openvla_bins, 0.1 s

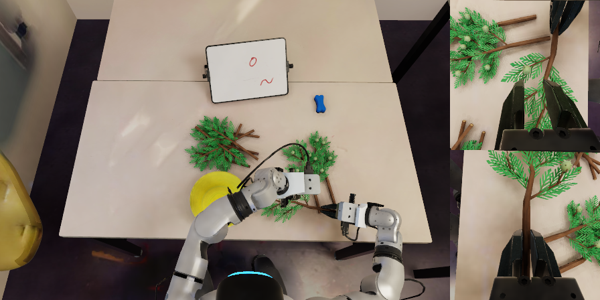R 292 175 941, -77 -3 63, 16 -98 15, 8. L 202 116 896, 54 23 81, -1 96 -27, 21. Camera 1008, -1 -40 -92

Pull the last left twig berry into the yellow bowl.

128 128 128 128 128 128 0 132 129 129 128 128 128 70
